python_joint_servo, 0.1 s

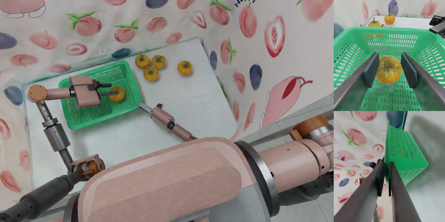R joints 78 -100 -115 -86 118 16 -43, 385 9 100, 80 60 -1, -1 0 -100, 7. L joints -109 -106 88 -100 -42 103 64, 499 126 113, 9 -83 -54, -99 -12 1, 37. Camera 59 -7 942, 30 -9 -95, -30 -95 0
right.servo_j([1.358, -1.737, -1.998, -1.498, 2.064, 0.271, -0.752])
right.gripper.move(0.007)
left.servo_j([-1.898, -1.850, 1.543, -1.742, -0.733, 1.805, 1.125])
left.gripper.move(0.037)

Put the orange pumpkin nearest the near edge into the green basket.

right.gripper.move(0.000)
left.servo_j([-1.939, -1.850, 1.510, -1.815, -0.757, 1.885, 1.075])
left.gripper.move(0.036)
